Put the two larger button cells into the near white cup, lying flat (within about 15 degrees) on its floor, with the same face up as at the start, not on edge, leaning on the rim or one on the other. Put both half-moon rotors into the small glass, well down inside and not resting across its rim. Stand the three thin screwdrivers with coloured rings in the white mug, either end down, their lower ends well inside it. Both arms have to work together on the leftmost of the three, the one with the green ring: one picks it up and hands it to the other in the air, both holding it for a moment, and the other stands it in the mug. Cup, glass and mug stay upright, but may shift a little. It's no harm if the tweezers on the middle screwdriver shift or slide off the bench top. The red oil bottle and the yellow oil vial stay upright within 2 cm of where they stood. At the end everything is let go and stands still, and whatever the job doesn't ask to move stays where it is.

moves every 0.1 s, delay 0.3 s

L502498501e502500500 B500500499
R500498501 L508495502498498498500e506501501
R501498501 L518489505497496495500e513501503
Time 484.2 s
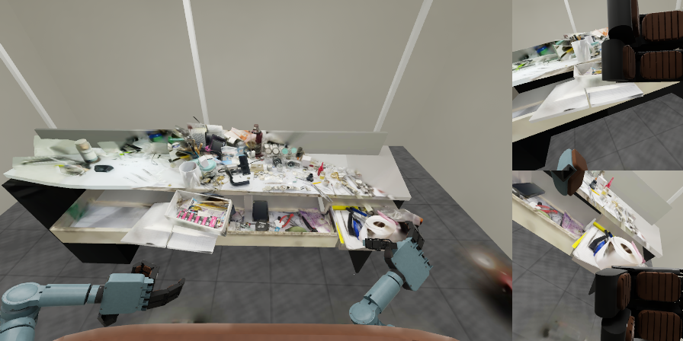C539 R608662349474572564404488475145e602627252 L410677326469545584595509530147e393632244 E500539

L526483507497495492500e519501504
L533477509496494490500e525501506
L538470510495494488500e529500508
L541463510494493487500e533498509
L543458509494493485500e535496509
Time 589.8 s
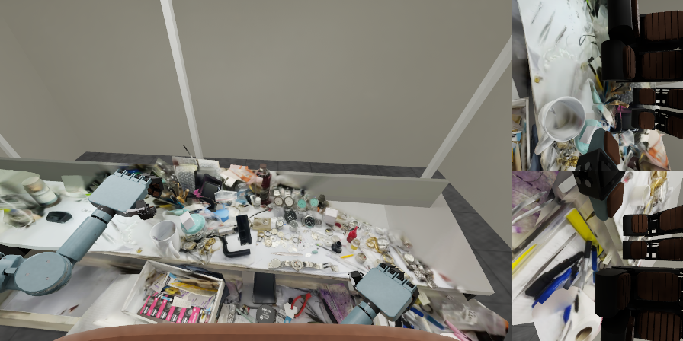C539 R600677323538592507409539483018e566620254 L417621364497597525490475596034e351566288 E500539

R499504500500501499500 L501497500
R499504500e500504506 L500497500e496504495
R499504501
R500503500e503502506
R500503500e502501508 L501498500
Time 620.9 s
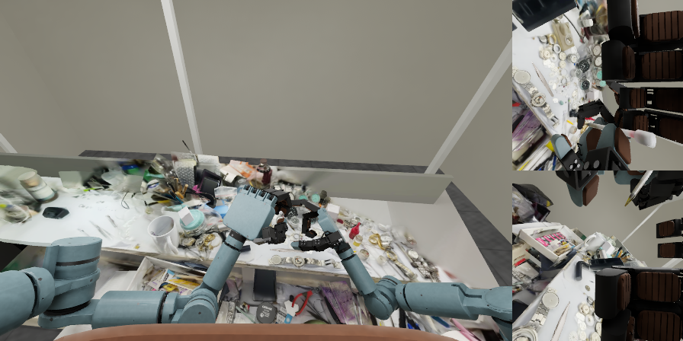C539 R526629343411542484523513403099e616607284 L520611343556578527516458589006e414605289 E500539

L497496500
L498496500
L498496500
L498496500
L499497500
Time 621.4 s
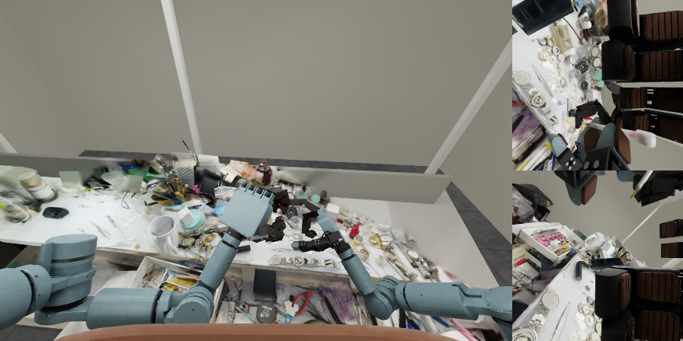C539 R526629343411542484523513403100e616607284 L518609343556578527516458589006e412605290 E500539

hold
L500498500
L500498500
L500497500
L500497500
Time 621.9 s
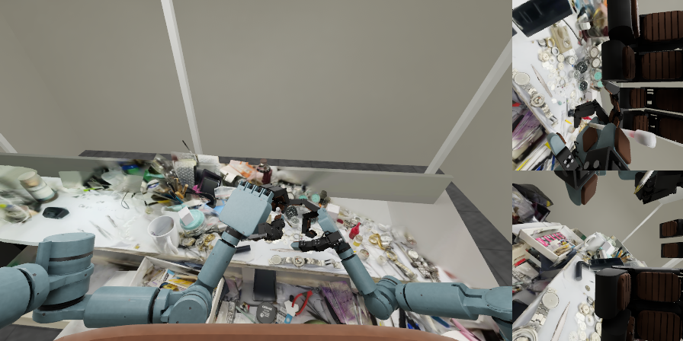C539 R526629343411542484523513403100e616607284 L518607343556578527516458589006e411604291 E500539

L500497500
L500497500
L500497500
L500497500
L500497500
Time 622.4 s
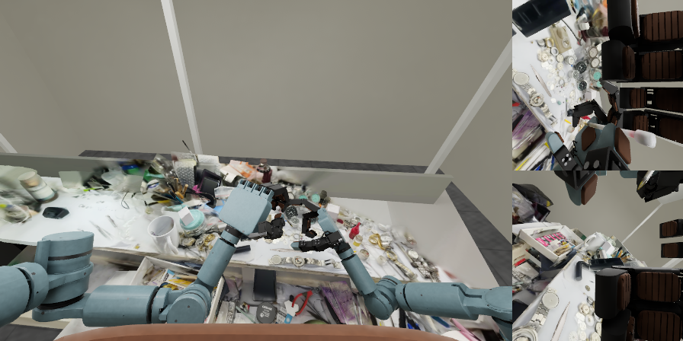C539 R526629343411542484523513403100e616607284 L518606343556578527516458589006e411604291 E500539

L500497500
hold
hold
hold
hold
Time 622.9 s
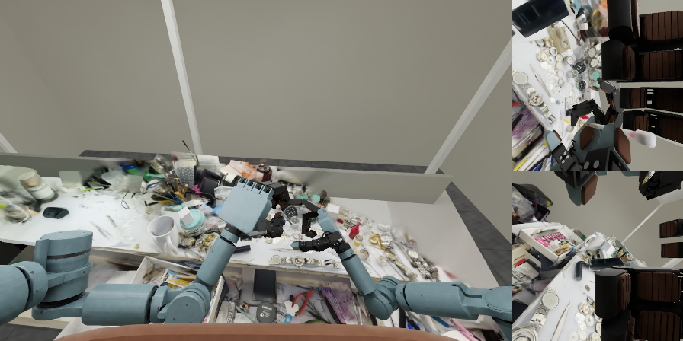C539 R526629343411542484523513403100e616607284 L518605343556578527516458589006e410603292 E500539

hold
L496502503500499501500e497499501
L483506511499497504500e487497504
L467511521498495507500e474493507
L451514529498493509500e463489508
L437515534497492510500e453485508
L425512535497491512500e445479505
L415507533497489513500e441474501
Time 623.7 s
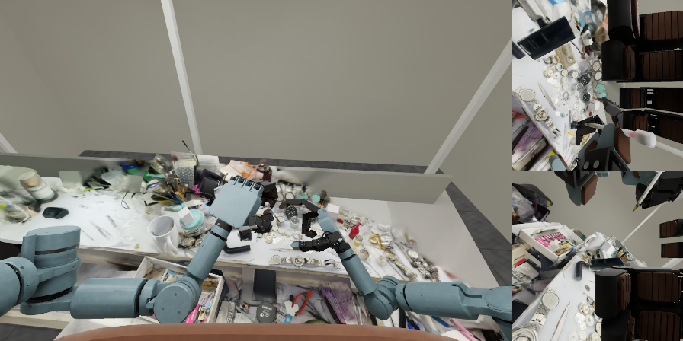C539 R526629343411542484523513403100e616607284 L502611352544585528513463592006e397599293 E500539

L411501529497488512500e440470495
L410496522497489512500e441467489
L411491513496489512500e443465482
L416486506497489510500e448465477
L426484499497491508500e456468473
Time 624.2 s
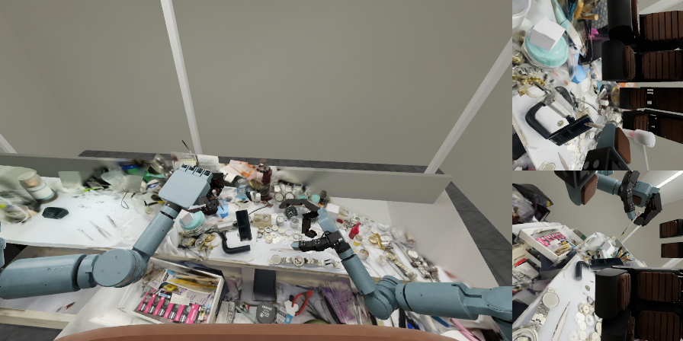C539 R526629343411542484523513403100e616607284 L457613367517594529502471596006e369586291 E500539

L437485495497492507500e464472472
L449486493498493506500e472477475
L464489492499495504500e481483480
L480493495500497502500e489490488
L492497498e496496495
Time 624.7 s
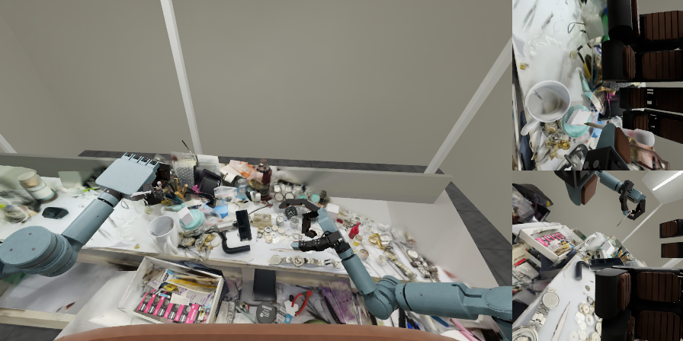C539 R526629343411542484523513403100e616607284 L425607366500597525492475597006e350573282 E500539

hold
hold
hold
hold
L501503501e500504499
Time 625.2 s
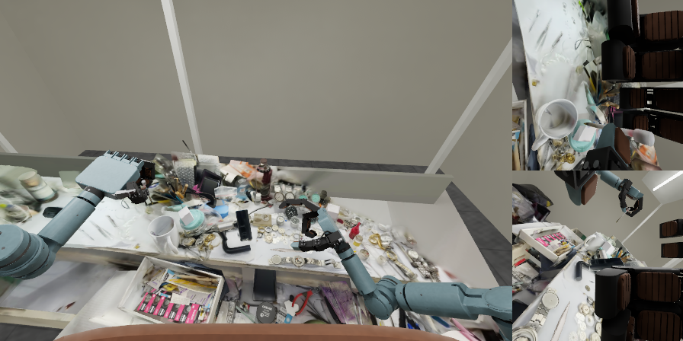C539 R526629343411542484523513403100e616607284 L420605365497597525490475596006e346572277 E500539

L503510501500501499500e501514497
L503520500e502525494
L500526500e503531490
L497526498e503528489
L496519498499499501500e502518491
L498508499e501508497
hold
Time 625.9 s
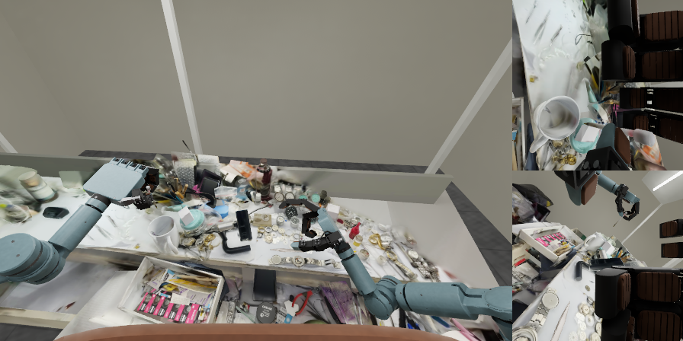C539 R526629343411542484523513403100e616607284 L421614365499597526491474596006e347579275 E500539

hold
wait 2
L498509502499499499500e502503501
L494530505498497499500e508510504
L491552506498496499500e514517508
L495563502e519522509
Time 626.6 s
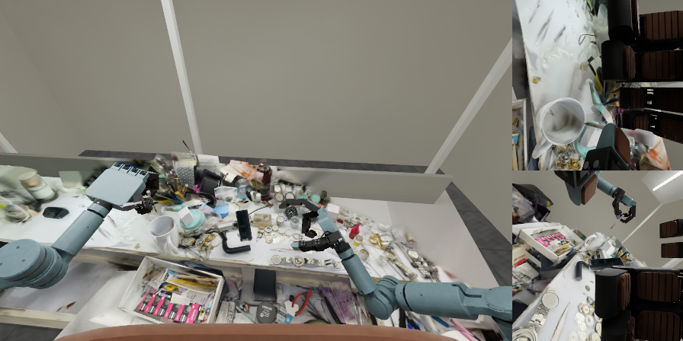C539 R526629343411542484523513403100e616607284 L419619366498597524488475596006e349585274 E500539

L502561495500501502500e521523509
L509548490502504503500e519519507
L509529492502504502500e512512504
L504511496e505505501
L501502499
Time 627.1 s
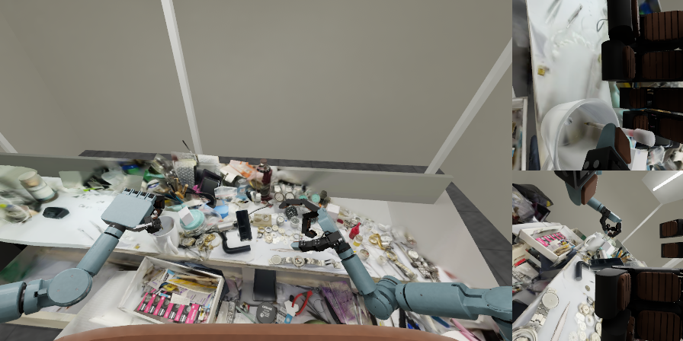C539 R526629343411542484523513403100e616607284 L418645366498597525488475596006e355592276 E500539

hold
hold
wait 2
L500500500500500500531
L500500500500500500531
L500500500500500500516
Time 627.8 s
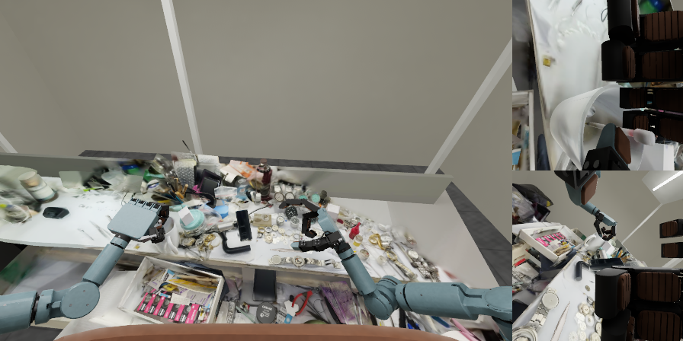C539 R526629343411542484523513403100e616607284 L419649364497597525490475596006e357595277 E500539

hold
hold
hold
L499479500
L499459500
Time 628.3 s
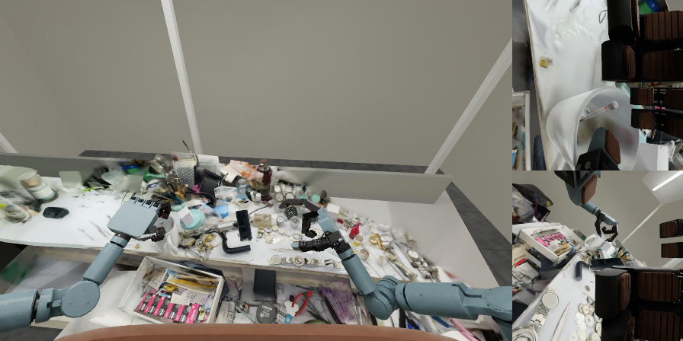C539 R526629343411542484523513403100e616607284 L419648365498597526490474596031e356592277 E500539

L499446502
L500442501
L500440501
L500440501
L500464501
L500488501
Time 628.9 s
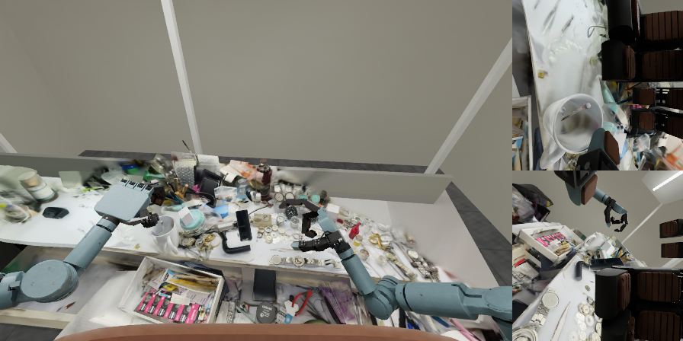C539 R526629343411542484523513403100e616607284 L419620364497597524490476597034e349580277 E500539

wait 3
Re500500500
R499499503501502499500e499501500
R499499507502505498500e497501500
R500499510502507498500e496501500
R500499511502509497500e494501500
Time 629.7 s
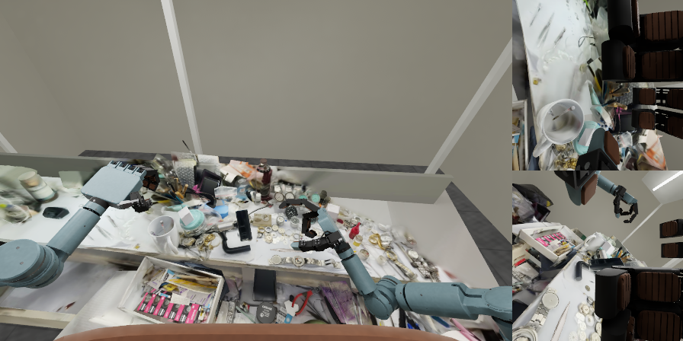C539 R527629344411543486522513403100e615607284 L419613365497597526490474596035e347574277 E500539

R501499514502511496500e493502500
R501499516501512496500e492502500
R502500518501514495500e490502500
R504502519501515494500e489503500
R506504519500516492500e489503500
